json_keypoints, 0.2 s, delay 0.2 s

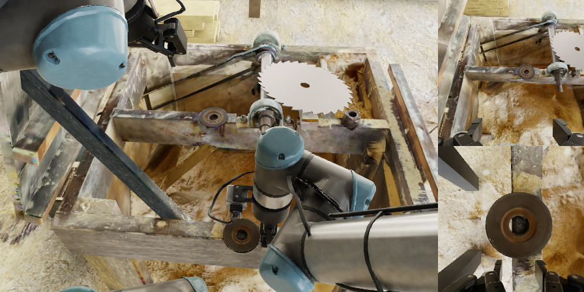R 267 -44 18, 0 0 -100, 100 -1 0, 46. L 374 183 405, 45 1 -89, 2 -100 0, 87. Camera -111 3 753, 65 9 -75, 9 -100 -4
{"right": {"points": [266.1, -44.1, 137.7, 233.9, -43.9, 17.5, 299.5, -44.8, 17.9]}, "left": {"points": [319.8, 181.1, 511.7, 375.6, 129.2, 404.7, 373.0, 236.0, 404.8]}}

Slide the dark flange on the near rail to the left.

{"right": {"points": [269.2, -10.5, 135.1, 239.6, -10.2, 14.9, 300.2, -11.0, 15.3]}, "left": {"points": [319.8, 181.1, 511.7, 375.6, 128.8, 404.7, 373.0, 236.4, 404.8]}}
